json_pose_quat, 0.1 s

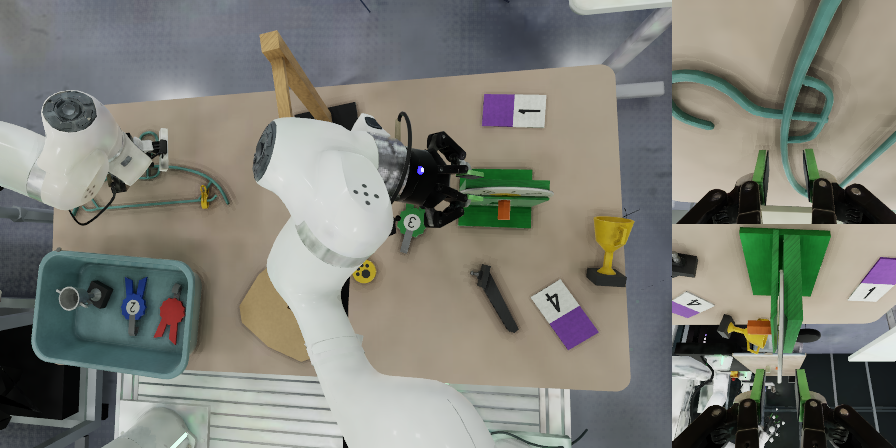R 562 -291 184, -3 -71 -70, 100 -4 0, 30. L 632 434 20, -8 42 -90, -98 -22 -2, 33. Camera 467 -210 860, 5 19 -98, 1 -98 -19
{"right": {"position": [0.562, -0.291, 0.184], "rotation": [0.267, 0.665, 0.639, -0.278], "gripper": 0.030}, "left": {"position": [0.632, 0.434, 0.020], "rotation": [0.144, -0.763, 0.608, 0.165], "gripper": 0.033}}

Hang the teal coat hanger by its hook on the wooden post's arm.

{"right": {"position": [0.562, -0.288, 0.186], "rotation": [0.265, 0.666, 0.639, -0.279]}, "left": {"position": [0.632, 0.435, 0.020], "rotation": [0.145, -0.764, 0.607, 0.164], "gripper": 0.034}}
